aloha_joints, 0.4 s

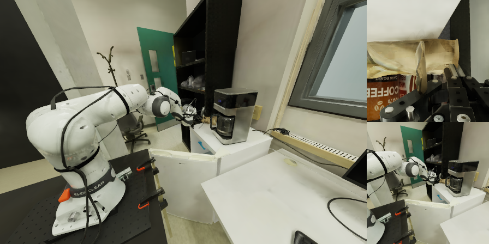R joints 33 81 0 -44 -102 150 119, 800 465 206, 91 3 -41, -4 100 -1, 1. Camera 224 -382 642, 34 84 -42, 91 -40 -7
[0.582, 1.414, 0.008, -0.760, -1.784, 2.626, 2.070, 0.01]

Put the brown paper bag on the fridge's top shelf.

[0.619, 1.253, -0.030, -0.997, -1.860, 2.603, 2.212, 0.00]
